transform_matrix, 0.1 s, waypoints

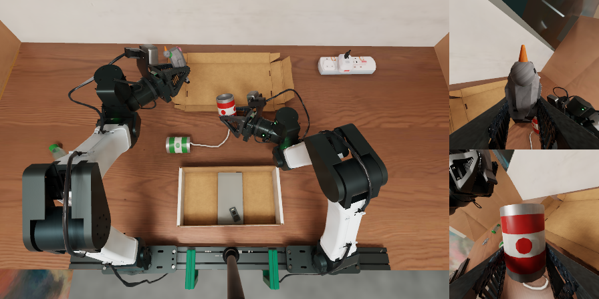R 410 11 109, 43 90 -10, 76 -42 -50, 52. L 472 133 247, 65 -75 -8, -65 -61 45, 37. Camera 65 30 790, 32 -1 -95, 0 -100 1
right matrix: 0.491 0.757 0.431 0.410 -0.136 -0.422 0.896 0.011 0.861 -0.499 -0.104 0.109; gripper: 0.052
left matrix: 0.385 -0.654 0.652 0.472 0.242 -0.610 -0.755 0.133 0.891 0.448 -0.076 0.247; gripper: 0.037

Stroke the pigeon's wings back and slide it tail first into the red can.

right matrix: 0.367 0.898 0.241 0.410 -0.064 -0.234 0.970 0.025 0.928 -0.371 -0.029 0.123; gripper: 0.040
left matrix: 0.388 -0.707 0.591 0.462 0.265 -0.529 -0.806 0.103 0.882 0.470 -0.018 0.252; gripper: 0.020
